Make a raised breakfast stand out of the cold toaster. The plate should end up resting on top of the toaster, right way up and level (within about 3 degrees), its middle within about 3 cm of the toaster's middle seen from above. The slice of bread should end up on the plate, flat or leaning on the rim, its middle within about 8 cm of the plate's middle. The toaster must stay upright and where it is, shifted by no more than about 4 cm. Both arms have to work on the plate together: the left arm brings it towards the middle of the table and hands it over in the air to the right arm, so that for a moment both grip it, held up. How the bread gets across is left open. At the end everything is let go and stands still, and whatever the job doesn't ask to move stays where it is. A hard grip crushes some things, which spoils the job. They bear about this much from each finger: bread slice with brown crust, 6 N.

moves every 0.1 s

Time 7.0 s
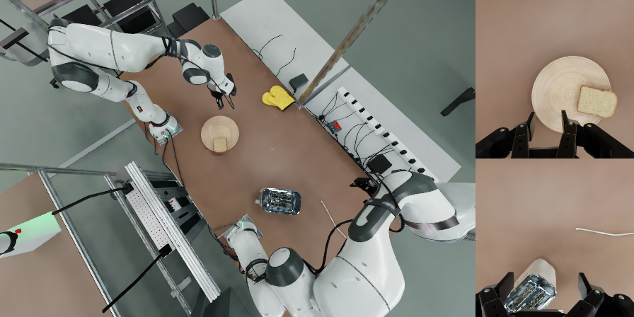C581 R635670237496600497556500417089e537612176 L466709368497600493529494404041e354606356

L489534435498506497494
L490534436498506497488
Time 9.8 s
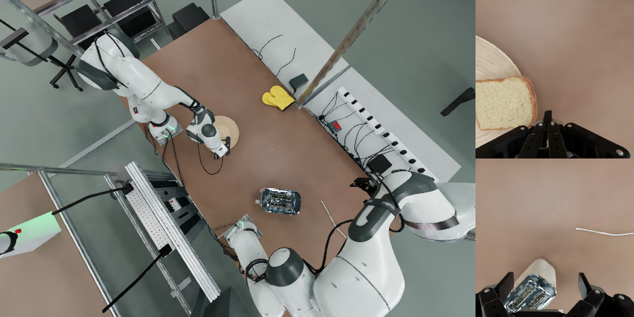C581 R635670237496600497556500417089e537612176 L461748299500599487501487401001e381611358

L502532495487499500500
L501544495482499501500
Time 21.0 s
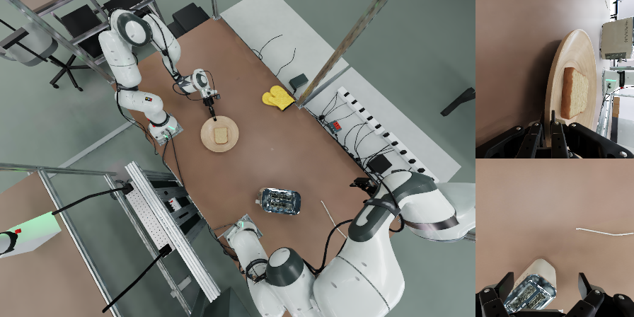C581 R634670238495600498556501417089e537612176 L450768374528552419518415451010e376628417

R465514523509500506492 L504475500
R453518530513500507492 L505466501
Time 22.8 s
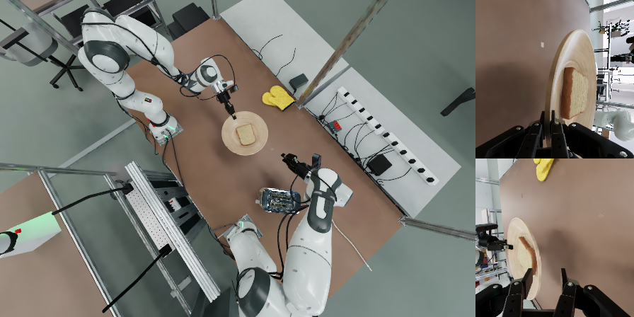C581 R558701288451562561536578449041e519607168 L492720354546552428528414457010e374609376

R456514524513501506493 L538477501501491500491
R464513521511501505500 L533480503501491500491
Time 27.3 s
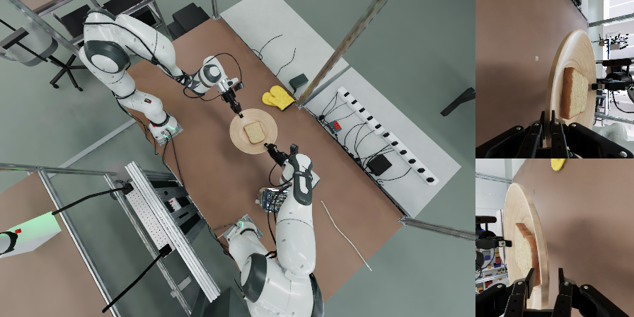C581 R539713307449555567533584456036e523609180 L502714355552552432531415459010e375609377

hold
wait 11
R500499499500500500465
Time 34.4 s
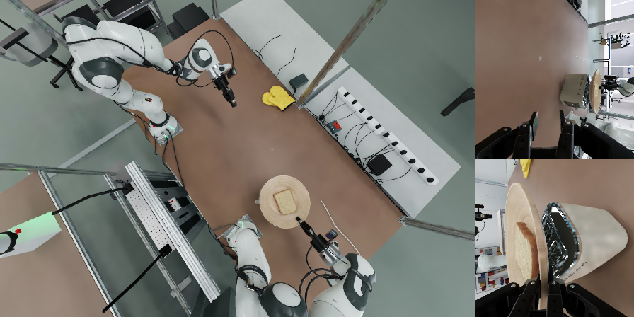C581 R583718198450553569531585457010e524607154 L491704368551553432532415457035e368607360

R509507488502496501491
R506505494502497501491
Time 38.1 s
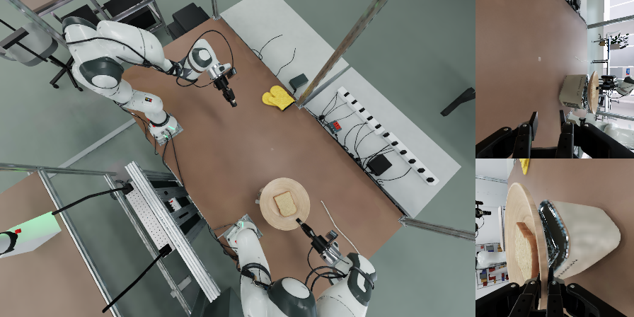C581 R584721196448552568531585458010e529608156 L491704368551552432531415458035e368607360

R500512504
R501513504500498498491
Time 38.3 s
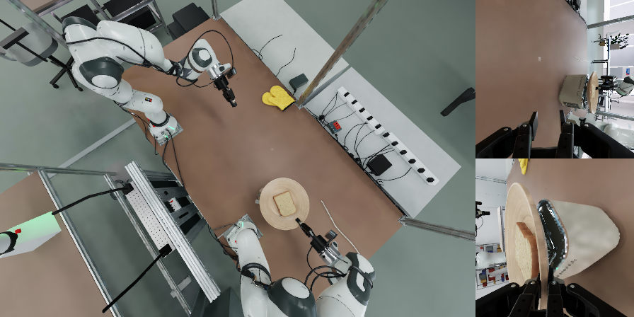C581 R583722196449552568531585458010e529608156 L491704368551552432531415458035e368607360

R502512504500498497491
R503510504501498498491
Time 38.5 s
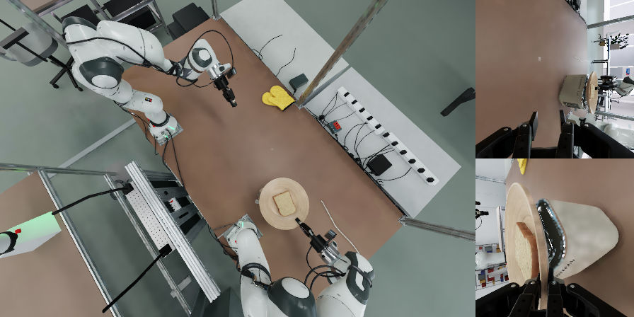C581 R583723196449553568531585457010e529608157 L491704368551552432531415458035e368607360

R503508504501498498491
R503507504
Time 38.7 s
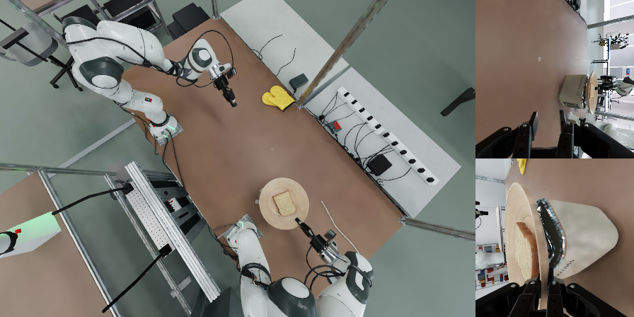C581 R583723196449553568531585457010e529608157 L491704368551552432531415458035e368607360

R503507504
R503507504
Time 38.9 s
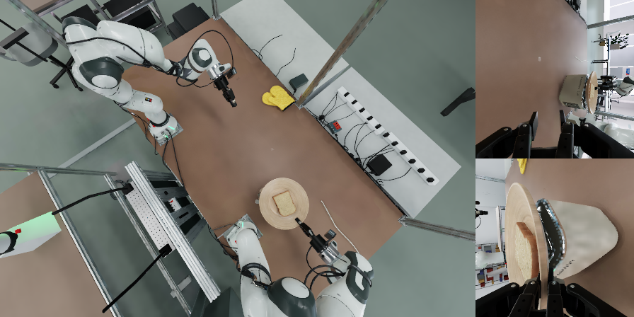C581 R583723196449553567532585458010e529608157 L491704368551552432531415458035e368607360

R503507503
R502506503
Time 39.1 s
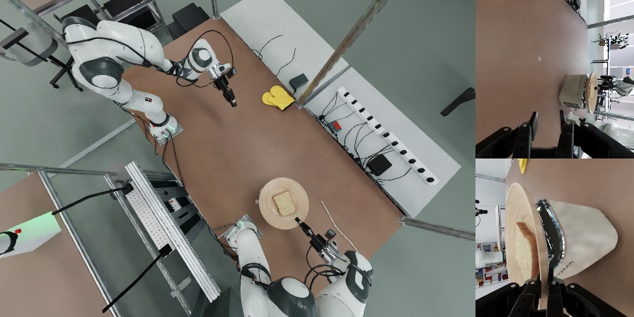C581 R583723196449554567534584458010e529608157 L491704368551552432531415458035e368607360

R502505502
R502505501
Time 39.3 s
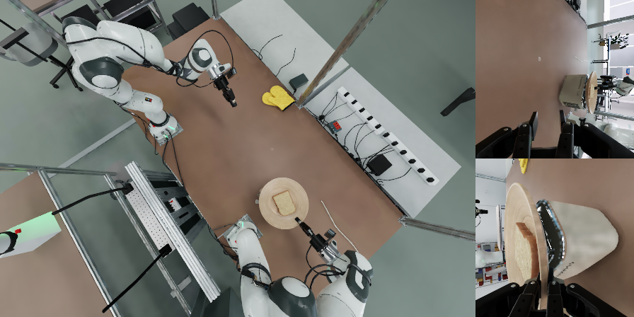C581 R583724196449553568534585459010e530608157 L491704368551552432531415458035e368607360

R502504501
R502504500
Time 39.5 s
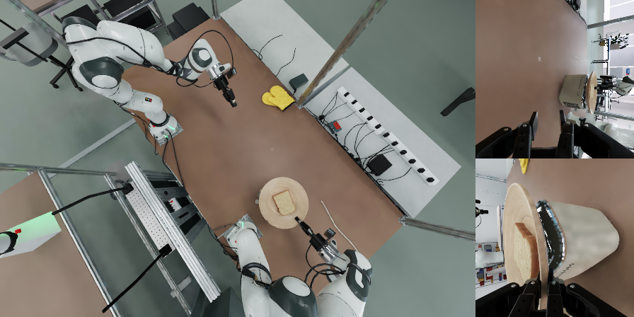C581 R583724197449553568533585459009e530608157 L491704368551552432531415458035e368607360

R502503498
R502502498
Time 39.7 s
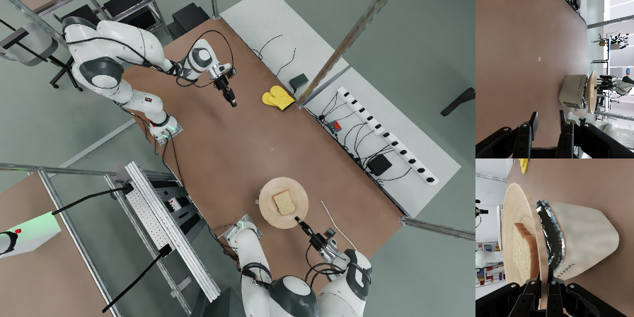C581 R584724197449553568533585459009e531608157 L491704368551552432531415458035e368607360

R500500500
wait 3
R501503498
R502505497
R502505497
R502505497
R502505497
R502505497
R502505497
R502505497
R502505497
R502505497
R502505497
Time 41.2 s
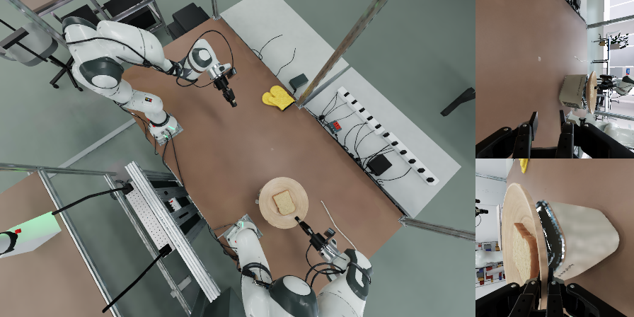C581 R584724197449553568534585459009e531608158 L491704368551552432531415458035e368607360

R502505496499500500521
R502504496499500500521
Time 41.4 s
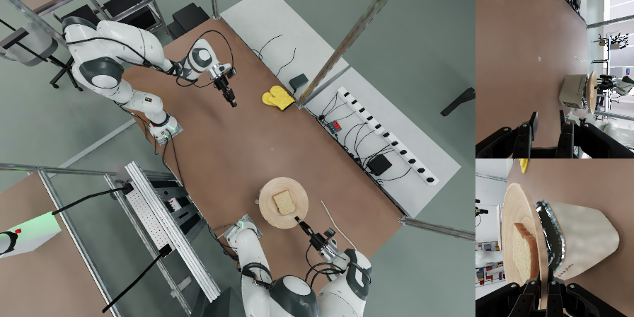C581 R584724197449553568533585459015e531609158 L491704368551552432531415458035e368607360

R506500491499500500521
R510496486499500500509
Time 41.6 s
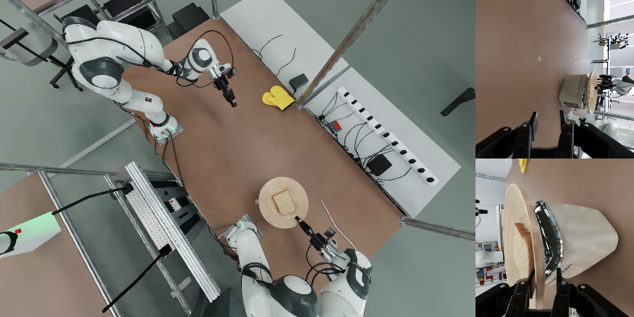C581 R584725197449553567533585459030e532609158 L491704368551552432531415458035e368607360

R517486475
R522476466
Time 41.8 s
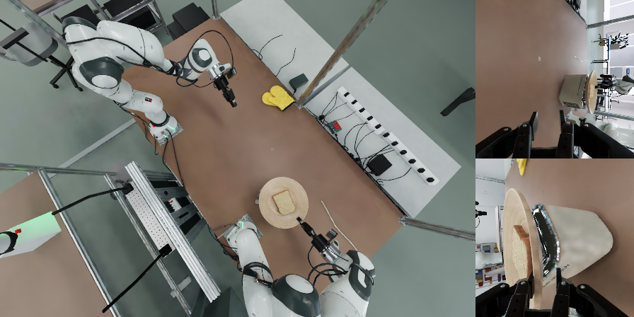C581 R587724195450554568533584458030e533609158 L491704368551552432531415458035e368607360

R524469459
R524468455
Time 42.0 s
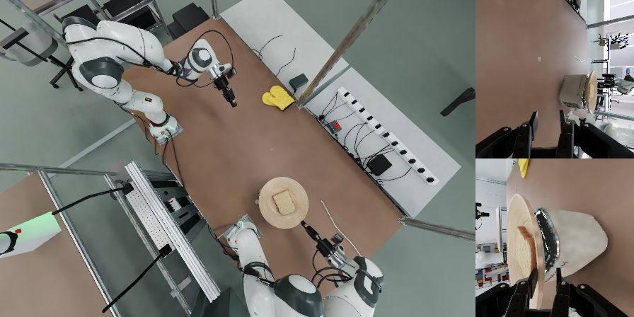C581 R592720190450554568534584458030e534609158 L491704368551552432531415458035e368607360

R515476465
R506486476
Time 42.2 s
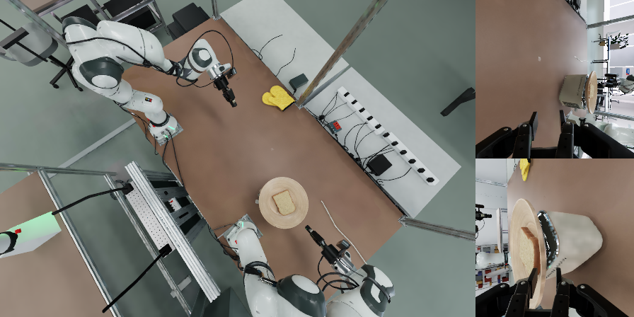C581 R595716186451554569534584458030e535610157 L491704368551552432531415458035e368607360

R498494485499498502500
R493497490499497502500
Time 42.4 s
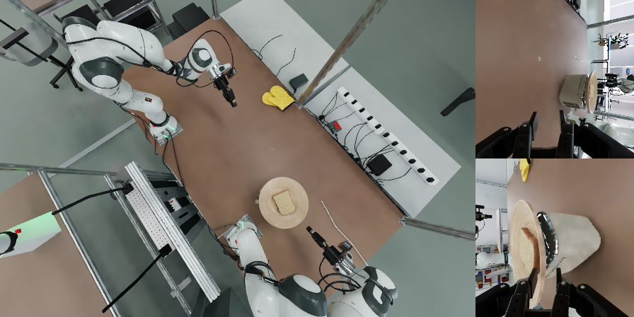C581 R596716185451554569534584458030e536610157 L491704368551552432531415458035e368607360

R492497491500497502500
R492495491500497501500
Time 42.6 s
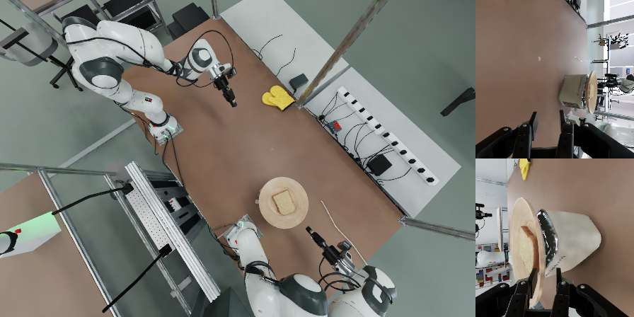C581 R595716185450553568533585458030e537610158 L491704368551552432531415458035e368607360

R495495492
R497496494
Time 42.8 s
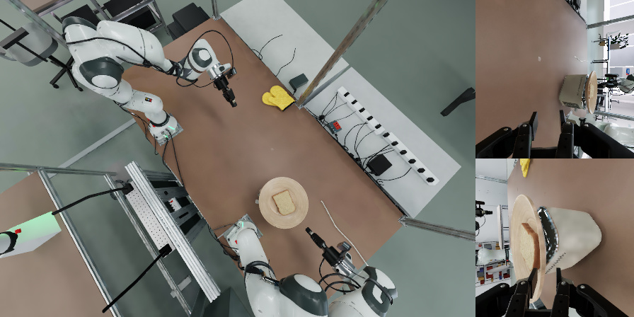C581 R595715184449553567534585459030e537610157 L491704368551552432531415458035e368607360

R498497497
R499498499
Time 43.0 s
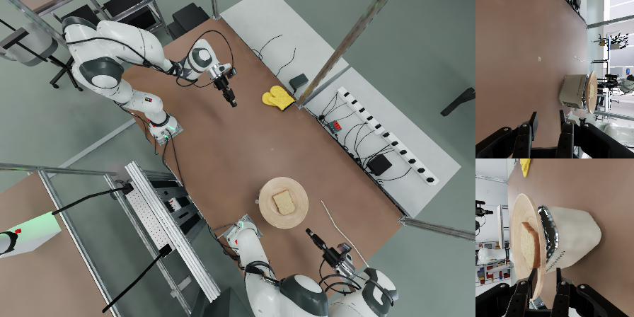C581 R595715183449553567533585459030e537610157 L491704368551552432531415458035e368607360

R499499501
R499499502
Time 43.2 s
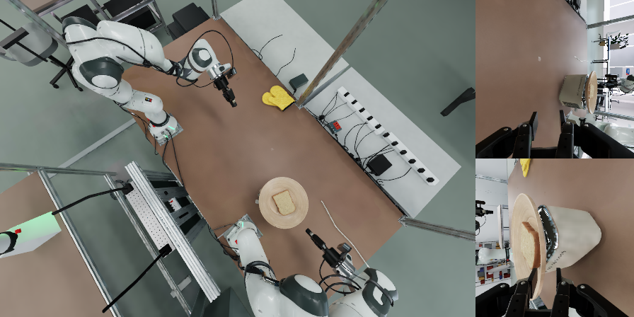C581 R594715183448553567533585459030e537610157 L491704368551552432531415458035e368607360

R499499502
hold
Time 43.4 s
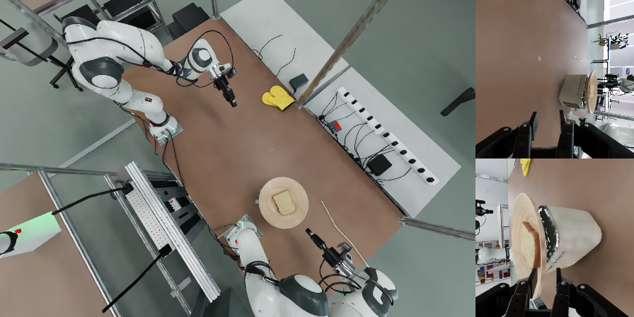C581 R594715183448553567534585459030e537610157 L491704368551552432531415458035e368607360

hold
hold
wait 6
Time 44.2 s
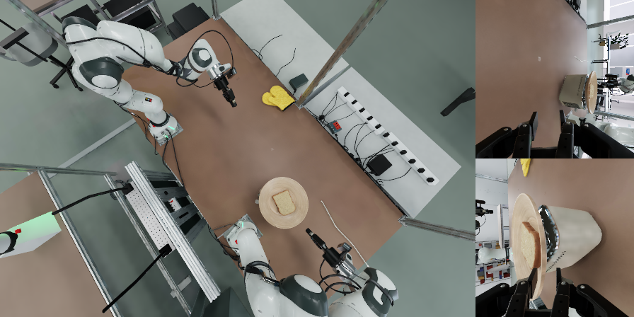C581 R594715183448553567534585459030e536610157 L491704368551552432531415458035e368607360

hold
hold
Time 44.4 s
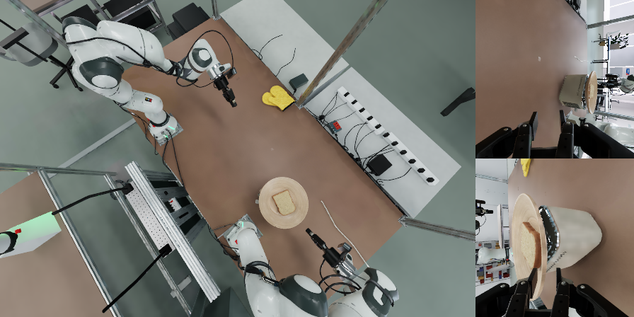C581 R595715183448553567534585459030e536610157 L491704368551552432531415458035e368607360

hold
hold
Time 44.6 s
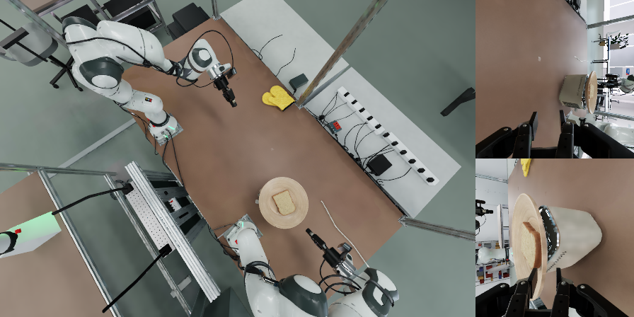C581 R595715183448553567534585459030e536610157 L491704368551552432531415458035e368607360

hold
hold
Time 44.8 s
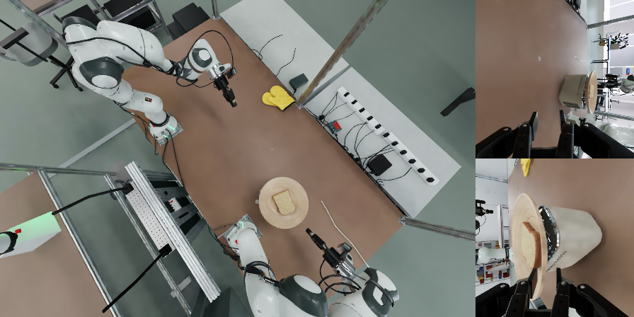C581 R594715183448553567534585459030e536610157 L491704368551552432531415458035e368607360

done
